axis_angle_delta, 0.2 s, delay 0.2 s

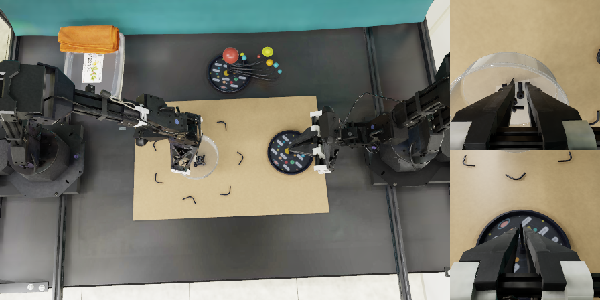R 6 -178 53, 2 86 -51, 100 -3 -1, 1. L 13 91 17, 0 -1 -100, 97 -24 0, 9. Camera -303 -6 1066, 29 0 -96, -3 -100 -1

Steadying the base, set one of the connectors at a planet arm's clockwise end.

right position: 0.0 0.0 0.0; rotation: -0.97 0.10 -0.23 0.1; gripper: 0.0
left position: 0.0 0.0 0.2; rotation: -0.94 -0.32 0.09 0.3; gripper: 0.9
